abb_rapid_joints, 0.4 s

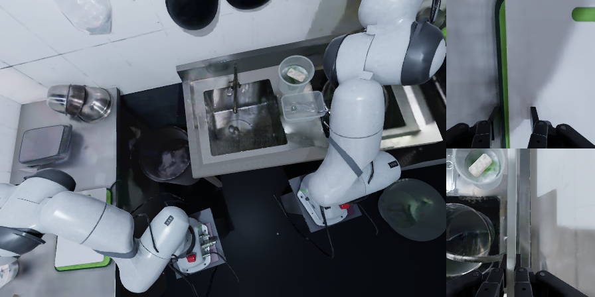R joints 1 38 -61 -72 44 92 -135, 585 -700 364, 17 12 -98, 97 -19 14, 10. L joints 39 48 36 -96 -34 126 101, 230 905 26, -2 -11 -99, -22 -97 11, 42. Camera 18 3 1024, 29 2 -96, -32 -94 -12
T_ROB_R: MoveAbsJ [1.4,37.9,-60.6,-71.6,43.7,92.4,-134.8], vmax, fine, tool0;
T_ROB_R: g_MoveTo 10.5;
T_ROB_L: MoveAbsJ [38.6,47.5,35.9,-96.5,-33.7,126.1,100.7], vmax, fine, tool0;
T_ROB_L: g_MoveTo 41.7;

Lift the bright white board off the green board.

T_ROB_R: MoveAbsJ [-3.0,41.2,-56.7,-67.2,43.3,91.9,-133.7], vmax, fine, tool0;
T_ROB_R: g_MoveTo 0.3;
T_ROB_L: MoveAbsJ [38.8,48.6,35.4,-96.2,-34.2,126.9,100.8], vmax, fine, tool0;
